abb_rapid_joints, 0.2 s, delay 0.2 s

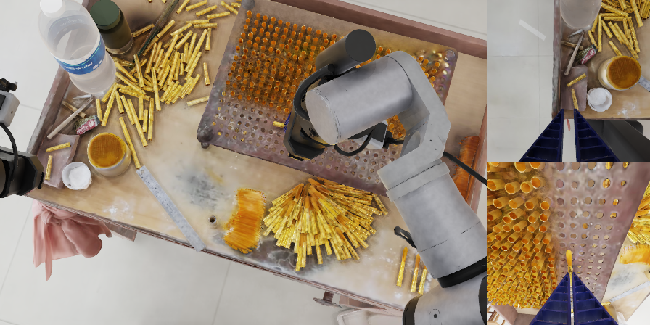R joints -71 -22 50 -64 -66 78 42, 447 22 86, 7 21 -98, -99 -12 -9, 5. L joints 31 74 8 -142 44 65 39, 239 367 97, 37 5 -93, 14 -99 0, 15. Camera 186 -11 996, 19 8 -98, 39 -92 0
T_ROB_R: MoveAbsJ [-71.2,-21.6,49.9,-64.4,-65.6,77.6,41.9], vmax, fine, tool0;
T_ROB_R: g_MoveTo 5.0;
T_ROB_L: MoveAbsJ [30.8,74.3,7.8,-141.6,44.1,65.1,38.7], vmax, fine, tool0;
T_ROB_L: g_MoveTo 15.3;

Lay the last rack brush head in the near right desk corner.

T_ROB_R: MoveAbsJ [-72.2,-23.1,49.0,-67.8,-66.4,79.9,43.8], vmax, fine, tool0;
T_ROB_R: g_MoveTo 0.0;
T_ROB_L: g_MoveTo 14.3;
